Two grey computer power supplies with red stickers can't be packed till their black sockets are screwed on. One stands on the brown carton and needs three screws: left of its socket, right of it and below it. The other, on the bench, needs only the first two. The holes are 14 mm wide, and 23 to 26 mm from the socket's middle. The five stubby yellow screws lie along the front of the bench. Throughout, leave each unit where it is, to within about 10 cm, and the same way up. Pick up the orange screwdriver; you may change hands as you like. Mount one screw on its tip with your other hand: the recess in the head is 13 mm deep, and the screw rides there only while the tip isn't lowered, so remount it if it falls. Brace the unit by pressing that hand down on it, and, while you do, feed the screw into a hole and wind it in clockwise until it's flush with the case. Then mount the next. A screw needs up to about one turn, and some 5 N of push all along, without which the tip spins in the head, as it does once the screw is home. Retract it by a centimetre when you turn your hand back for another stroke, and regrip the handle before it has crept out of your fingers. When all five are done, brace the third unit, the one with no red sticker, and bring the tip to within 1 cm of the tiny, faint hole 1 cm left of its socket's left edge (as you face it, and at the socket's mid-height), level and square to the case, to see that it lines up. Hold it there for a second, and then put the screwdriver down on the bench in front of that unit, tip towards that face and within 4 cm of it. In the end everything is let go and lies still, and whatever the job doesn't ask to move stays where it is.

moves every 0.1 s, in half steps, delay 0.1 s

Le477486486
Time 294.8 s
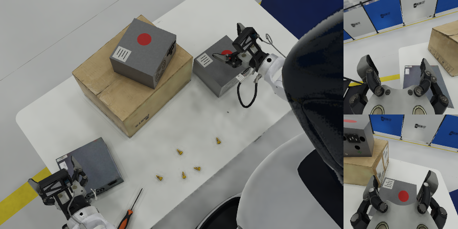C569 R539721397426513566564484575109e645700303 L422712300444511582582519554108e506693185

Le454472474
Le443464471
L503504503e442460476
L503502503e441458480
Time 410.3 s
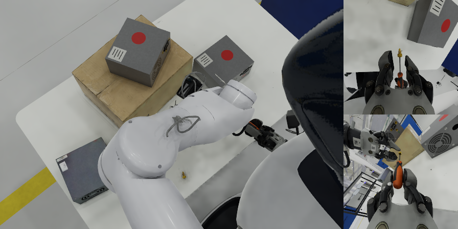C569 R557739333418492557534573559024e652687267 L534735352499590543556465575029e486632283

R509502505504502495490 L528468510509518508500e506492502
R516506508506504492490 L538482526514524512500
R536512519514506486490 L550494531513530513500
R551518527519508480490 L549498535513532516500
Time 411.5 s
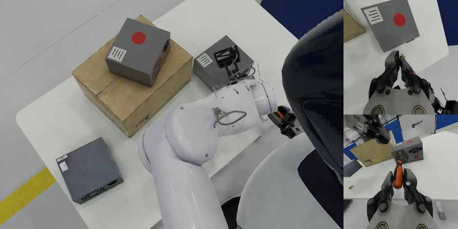C569 R582749349429499570567529568024e656685269 L554732372508575565594473520000e504634290

R514520530522510477490 L509518530508518506500
R497518529521510478490 L507516535508518509500
R489512519514506486490 L509514530508516509500
R493510512509504489490 L505512528508514509500e504536495
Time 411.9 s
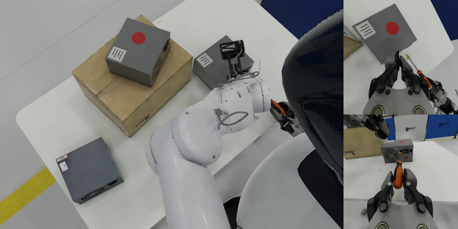C569 R584754355434500575575507566024e653688270 L556735379513572568597478505000e506640290

R498506506520502475490 L506514524506514508500e498542493
R499502502532500462490 L506514521504510501500
R500500500542500449490 L502512520504510501500
R500500500549500442490 L500512518505508504500
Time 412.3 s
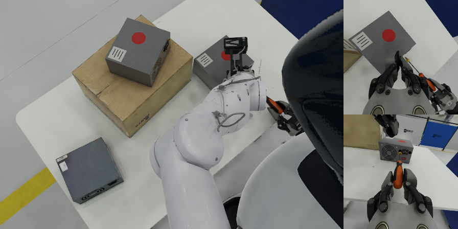C569 R584755357435500576574477563024e652689270 L557738384516569570598483494000e508646289

R501500498550500440490 L500514516502506504500
R501500498547500443490e514494509 L501514511502504501500
R500500497529500465490e514496509 L504508508
R497502497528498466490 L503508505
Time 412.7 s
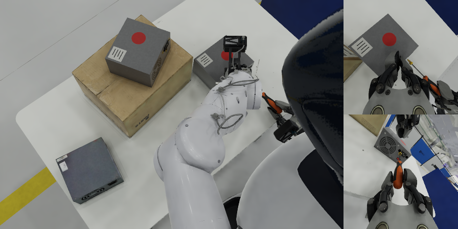C569 R585755358436500577555431546024e653689271 L556740387517568571599486490000e509650288

R498502499539500449490 L504508508500504500500
R500500500529500462490 L502506507
R501498498532500462490 L501506506
R501502498546500445490 L501508506e499524492
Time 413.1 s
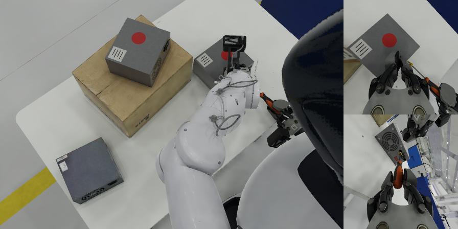C569 R584755359436501577530409527024e653688270 L556742388518568571598487488000e510654287

R503502500528500466490e472504474 L502506504e498520493
R506500502506502492490e483502483
R503500503
hold
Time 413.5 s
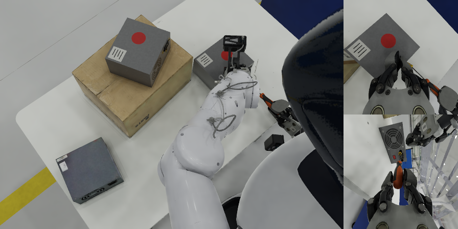C569 R585755359436501577512401511024e649689267 L557743389518568571598486488000e510656286

hold
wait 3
R497500503 L500502500
R498500506 L500506500
R495498509 L500510500
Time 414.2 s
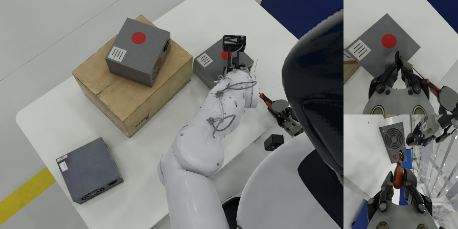C569 R585755359436501577512401511024e649689267 L556743389518568571598486488000e510657286

R494496508 L501510498
R490496512e481508492 L504510498e500522490
R487498515e477510494 L504514495e500526490
R489498517 L502518494
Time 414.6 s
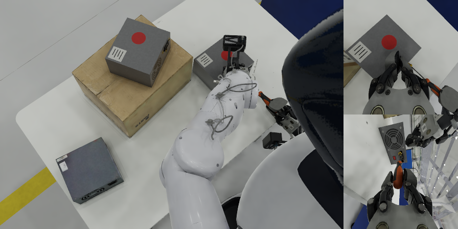C569 R583755361436502577511401512024e648690267 L556743390518567572598487487000e510659286

R490498515 L501520493
R494500508 L500520490
R500500500 L500500500500500500500
R500500500 L500500500
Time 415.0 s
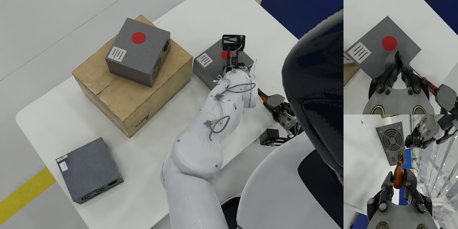C569 R582755363436501577512401511024e646691267 L556743390519567572598486487000e510660285

L501498498
L504494498
L503494500
hold
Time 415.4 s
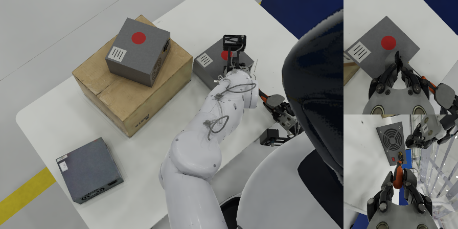C569 R582755363436501577512401511024e646691267 L557743390519567572598486487000e509659285

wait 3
L500500500
L500504500
L501504498
L501506498
L504506498
L504506498e501518493
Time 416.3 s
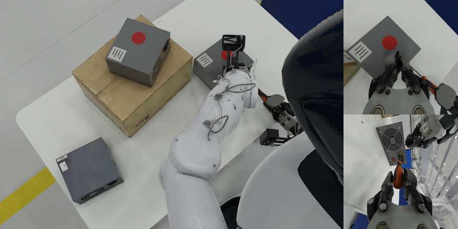C569 R582755363436501577512401511024e646691267 L556743390518567572598486488000e509660285

Re488502493 L504506498e499518492
Re486502491 L503508497
L498508499498498499500
L500510497
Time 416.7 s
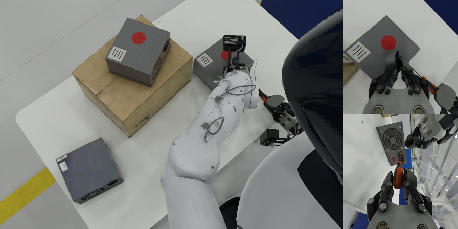C569 R582755363436501577512401511024e644692266 L557743390519566572598486487000e510662284

L499510494
L499512494
L499514494
L501516493e502520491
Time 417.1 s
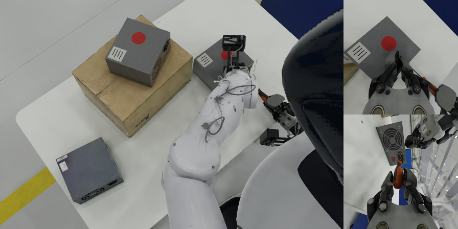C569 R582755363436501577512401511024e644692266 L557743391519566573598486488000e510662284

L500516490e502522488
L499518489494498498500
Re489502494 L499520489493498499500
Re488502493 L499522489494500501500
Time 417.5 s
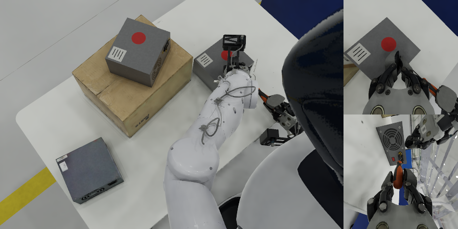C569 R582755363436501577512401511024e644692266 L557743391519566573598486487000e510664283

L500522487
L499524486
L499526486
L498528483494500501500
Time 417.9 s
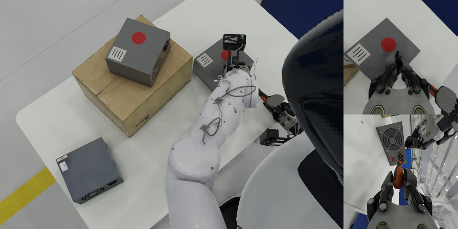C569 R582755363436501577512401511024e643692265 L557743392519565573598486487000e511664283

L498528483494500501500e503520490
L500500500500500500500
L500500500
L500508497
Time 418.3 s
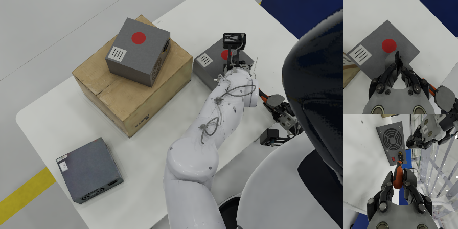C569 R582755363436501577512401511024e643692265 L556742392518565574598486488000e510664283

L504504498
L504502498
L504502498
L504502498
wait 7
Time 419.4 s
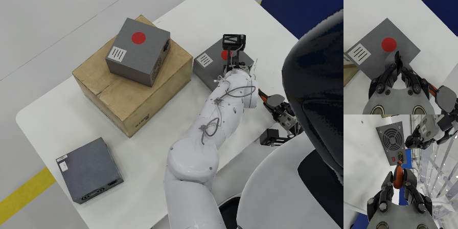C569 R582755363436501577512401511024e643692265 L557743391519565573598486487000e510664283

L500502500
L500504500
L499506502
L497506500
L497508497
R497500503 L497510497
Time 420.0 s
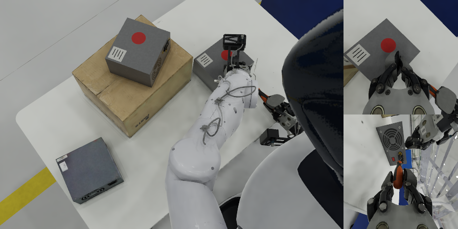C569 R582755363436501577512401511024e643692265 L557743392519565574598486487000e511665283

R496502505 L497510497
R495500506 L497510495e502516491
R495500506 L497510495e499516492
R493500505 L495510493
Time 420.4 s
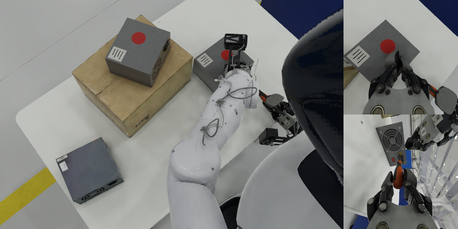C569 R581755364436501577512401511024e642692265 L557743392519564574598487486000e512666282

R492500504498502499490 L495510493
R495498503481502523490 L495510493
R495498503463502545490 L495510493
R496498502452498561490 L497510495
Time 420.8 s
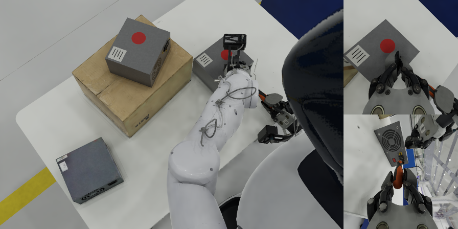C569 R580755364437502578523405521024e642693266 L557743392519564574598486487000e511666282

R497498500443498572490 L497510495
R497498500441498574490 L497510495
R497498500441500574490 L497510495
R497498503443500572490 L495510493e499514492
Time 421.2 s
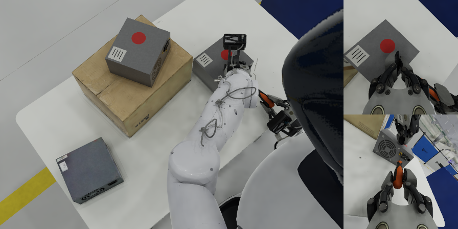C569 R578755363436502577564446555024e644693268 L557743392519564574598486487000e512666282

R497496503441500574490 L495510493e499516492
R497498503441500574490 L495510493
R499498504441500574490e504504511 L495510493
R499498504441500574490e504504511 L495510493
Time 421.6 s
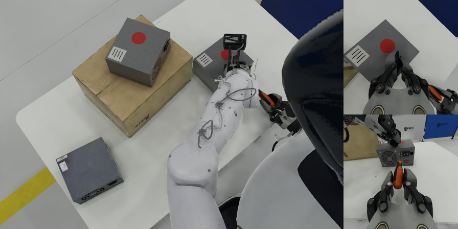C569 R577754362435500576575516564024e643694269 L557743392519564574598486487000e512668281

R497498503443500572490 L495510493
R499500504440500572490 L495510493
R499500504440500572490 L495510493
R499500504441500574490 L495510493
